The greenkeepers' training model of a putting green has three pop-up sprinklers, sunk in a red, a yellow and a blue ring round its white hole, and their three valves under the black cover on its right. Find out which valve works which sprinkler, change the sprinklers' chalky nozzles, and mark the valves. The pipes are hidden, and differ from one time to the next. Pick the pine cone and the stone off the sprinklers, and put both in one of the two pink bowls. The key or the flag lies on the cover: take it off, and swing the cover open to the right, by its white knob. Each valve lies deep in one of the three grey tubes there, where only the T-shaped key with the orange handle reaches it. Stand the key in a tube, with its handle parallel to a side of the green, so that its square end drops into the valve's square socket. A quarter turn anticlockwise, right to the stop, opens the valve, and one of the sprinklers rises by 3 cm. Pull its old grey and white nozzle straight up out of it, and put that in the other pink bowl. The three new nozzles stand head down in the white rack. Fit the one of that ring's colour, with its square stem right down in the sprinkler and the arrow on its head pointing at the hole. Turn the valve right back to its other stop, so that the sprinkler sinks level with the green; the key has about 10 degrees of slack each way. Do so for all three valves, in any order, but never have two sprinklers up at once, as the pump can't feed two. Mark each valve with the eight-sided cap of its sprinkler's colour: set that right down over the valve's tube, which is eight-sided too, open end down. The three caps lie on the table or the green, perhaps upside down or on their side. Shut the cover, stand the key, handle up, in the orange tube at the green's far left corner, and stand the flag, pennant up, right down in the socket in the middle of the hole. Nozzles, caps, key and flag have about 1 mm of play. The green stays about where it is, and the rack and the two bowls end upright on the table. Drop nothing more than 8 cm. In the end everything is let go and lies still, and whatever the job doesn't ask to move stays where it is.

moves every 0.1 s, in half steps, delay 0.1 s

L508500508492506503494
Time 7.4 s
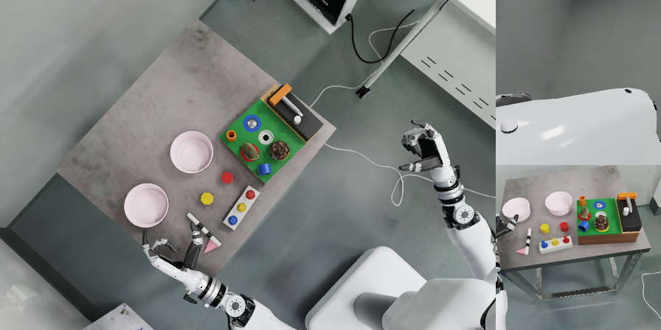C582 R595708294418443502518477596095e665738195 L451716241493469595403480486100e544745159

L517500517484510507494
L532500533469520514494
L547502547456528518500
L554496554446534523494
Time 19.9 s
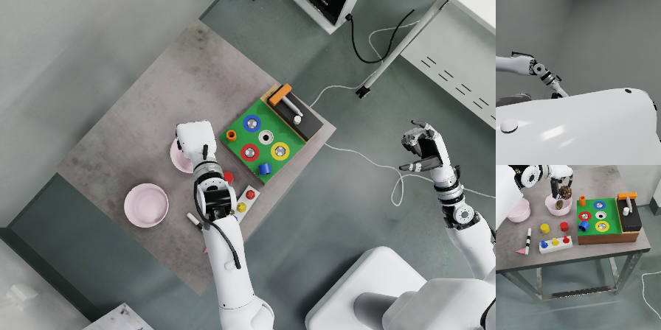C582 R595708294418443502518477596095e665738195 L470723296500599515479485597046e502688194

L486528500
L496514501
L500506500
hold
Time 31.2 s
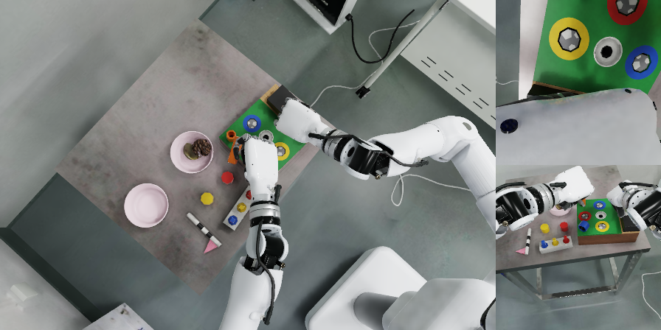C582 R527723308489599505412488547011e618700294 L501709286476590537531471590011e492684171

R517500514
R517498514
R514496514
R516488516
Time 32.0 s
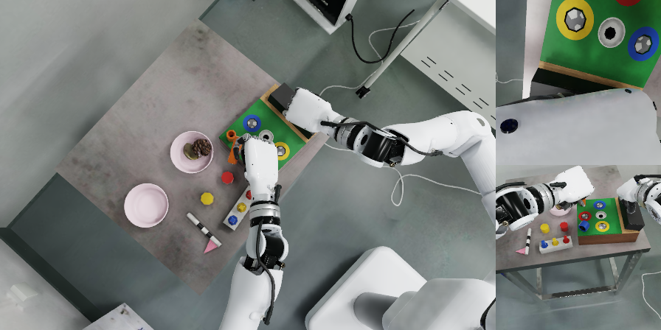C582 R533719313487599503412487546011e624698296 L501709286476590537531471590011e492684171

R527484530499502501500
R528488531496502504500
R531492534496502504500
R534502534496502504500
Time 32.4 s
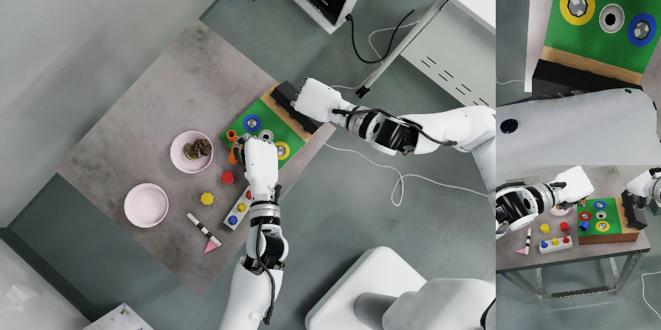C582 R537716318484599501413486547011e631696298 L501709286476590537531471590011e492684171

R535506533494502506500
R537514534494500506500
R537518534492500506500
R535526533492502506500
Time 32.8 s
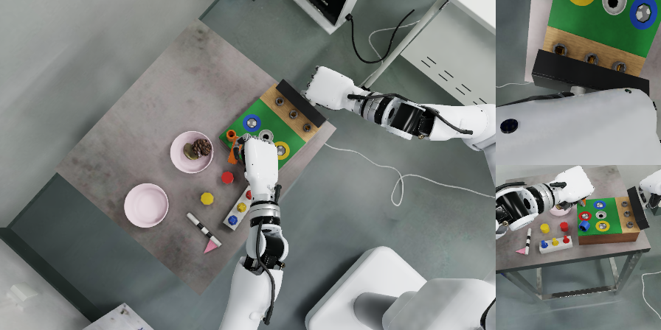C582 R543716324478598496414483547011e640697298 L501709286476590537531471590011e492684171

R534532531492502506500
R530536524490502507500
R527538521489502506500
R523536514490500504500
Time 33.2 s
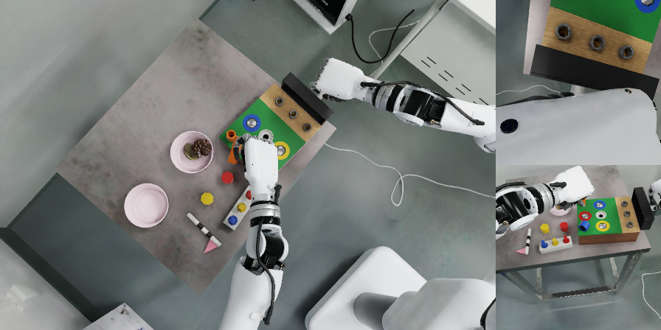C582 R548720329472595490415480549010e648699297 L501709286476590537531471590011e492684171

R518532513493502504500
R514524509494502503500
R510518504
R504512501
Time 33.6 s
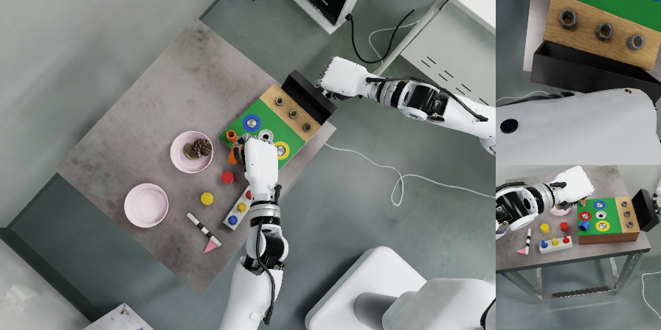C582 R551724331469594486416479550010e652701296 L501709286476590537531471590011e492684171

R503506500
hold
hold
hold
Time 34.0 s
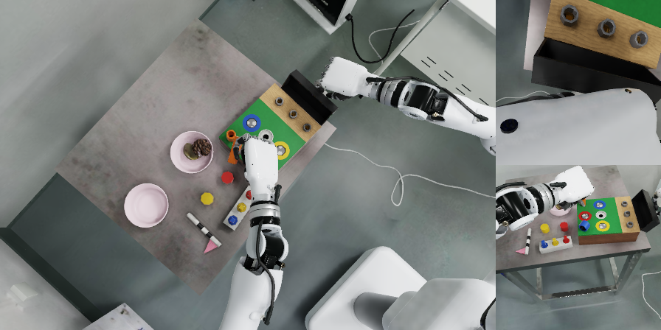C582 R551725332469594486416480551010e653701296 L501709286476590537531471590011e492684171

hold
L501498501500500511492
L504496501500500520492
L511496503499502538492
L511494503498500558492
